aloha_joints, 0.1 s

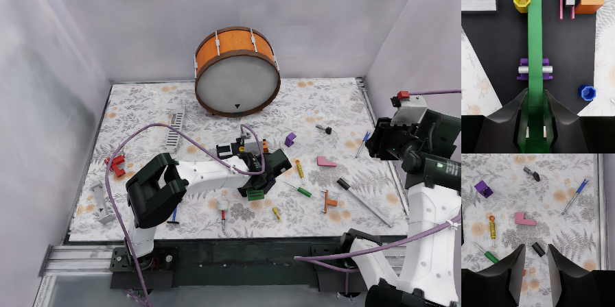R joints -20 51 61 -46 -17 -12, 256 -355 261, 82 1 -57, 1 -100 0, 25. L joints -63 113 79 -36 -40 -63, 269 -29 64, 69 6 -72, 12 -99 2, 16. Camera -126 23 853, 51 2 -86, 0 -100 -2
[-1.097, 1.968, 1.374, -0.630, -0.692, -1.097, 0.18, -0.355, 0.896, 1.058, -0.805, -0.304, -0.207, 0.28]

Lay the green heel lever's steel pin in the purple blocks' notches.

[-1.106, 1.973, 1.361, -0.616, -0.736, -1.103, 0.00, -0.355, 0.896, 1.058, -0.805, -0.304, -0.207, 0.28]
